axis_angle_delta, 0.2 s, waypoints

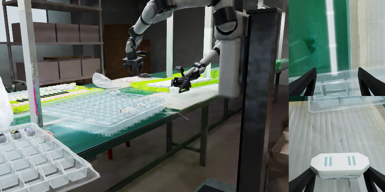R 306 23 33, 7 88 -47, 100 -8 0, 63. L 489 166 138, 4 -29 -96, -100 6 -6, 57. Camera -451 1287 304, 60 -77 -20, -79 -61 -1

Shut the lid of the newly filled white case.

right position: -0.1 0.1 -1.5; rotation: -0.12 -0.52 -0.84 0.3; gripper: 2.2
left position: 2.8 -0.8 -1.6; rotation: -0.23 -0.46 0.86 11.7; gripper: 5.1
